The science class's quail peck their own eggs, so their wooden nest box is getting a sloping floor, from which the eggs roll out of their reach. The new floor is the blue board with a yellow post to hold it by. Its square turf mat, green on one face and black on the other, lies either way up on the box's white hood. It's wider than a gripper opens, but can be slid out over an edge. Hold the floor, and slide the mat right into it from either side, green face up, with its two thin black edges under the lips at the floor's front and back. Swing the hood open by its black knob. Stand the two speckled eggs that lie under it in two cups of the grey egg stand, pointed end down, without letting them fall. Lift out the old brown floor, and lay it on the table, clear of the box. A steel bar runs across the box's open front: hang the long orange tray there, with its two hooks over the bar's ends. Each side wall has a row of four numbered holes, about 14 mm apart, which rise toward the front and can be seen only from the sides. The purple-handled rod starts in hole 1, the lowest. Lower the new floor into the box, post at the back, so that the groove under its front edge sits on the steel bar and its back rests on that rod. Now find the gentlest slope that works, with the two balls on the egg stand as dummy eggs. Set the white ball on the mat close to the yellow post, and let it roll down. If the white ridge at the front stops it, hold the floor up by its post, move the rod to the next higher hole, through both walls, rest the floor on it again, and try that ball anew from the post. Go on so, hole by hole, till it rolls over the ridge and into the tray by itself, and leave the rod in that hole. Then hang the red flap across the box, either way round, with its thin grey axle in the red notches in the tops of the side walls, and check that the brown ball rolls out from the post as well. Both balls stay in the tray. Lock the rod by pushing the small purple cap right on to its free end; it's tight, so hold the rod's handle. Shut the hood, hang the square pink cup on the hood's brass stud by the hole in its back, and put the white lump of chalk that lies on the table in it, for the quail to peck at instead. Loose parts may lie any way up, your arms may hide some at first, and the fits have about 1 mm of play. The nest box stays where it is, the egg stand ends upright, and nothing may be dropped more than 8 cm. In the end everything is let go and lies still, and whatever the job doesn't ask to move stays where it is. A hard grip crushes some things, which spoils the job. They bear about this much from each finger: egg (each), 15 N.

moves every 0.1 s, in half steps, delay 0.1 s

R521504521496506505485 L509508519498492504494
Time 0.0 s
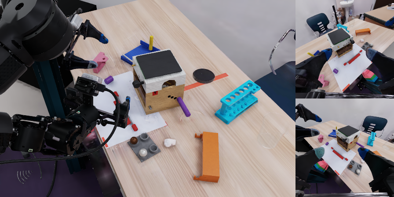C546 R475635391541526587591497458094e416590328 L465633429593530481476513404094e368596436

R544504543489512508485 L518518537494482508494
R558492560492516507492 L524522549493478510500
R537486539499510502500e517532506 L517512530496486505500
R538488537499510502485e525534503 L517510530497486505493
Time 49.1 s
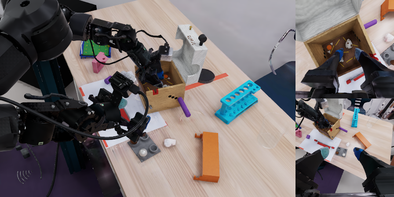C546 R493634374553559560575500434069e424578317 L510668433556582489482499402030e430620453

hold
L504510497500492504500
L507516494500486509500
L508514493501488507500
L510510493499494502500
L508512497499496502500
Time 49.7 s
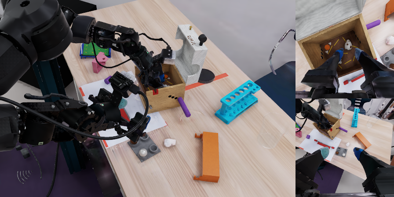C546 R493634374553559560575500434069e424578317 L512671433554584493488499401030e432620450

L506510501
L509508500
L509508500
L506506501e511494510
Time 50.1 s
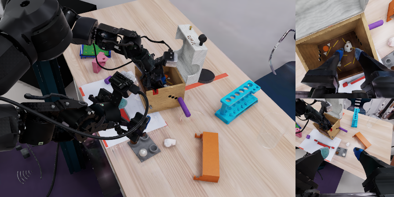C546 R493634374553559560575500434069e424578317 L513673432553585494490499401030e434620449

L504502500500500500495e508494511
L504498506503500499495
L501500507501498498494
L499500506500498500494
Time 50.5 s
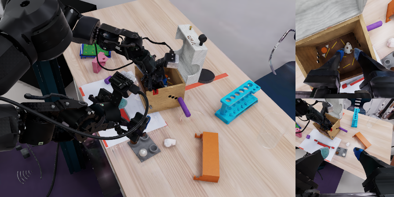C546 R493634374553559560575500434069e424578317 L514673431553584493489498401025e435619450

L497502505502498501494
L499500502500500500494
L498500499500500500495
L497500501500500500495
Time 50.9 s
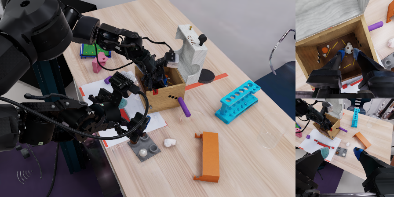C546 R493634374553559560575500434069e424578317 L514673432553584493490498401021e435619450

L499500502500500500507
hold
hold
hold
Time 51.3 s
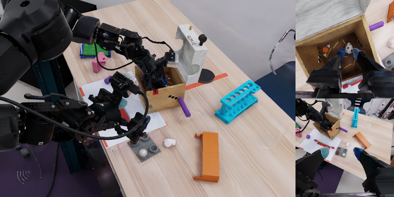C546 R493634374553559560575500434069e425578317 L514673432553584493490499401021e435619450

R514500474 L495488497501502498500
R529500447 L490476498504506497500
R536504428e495512506 L488470497504508495500
R520504452e484524515 L489482499502506496500
R528500449 L488490497505510494500
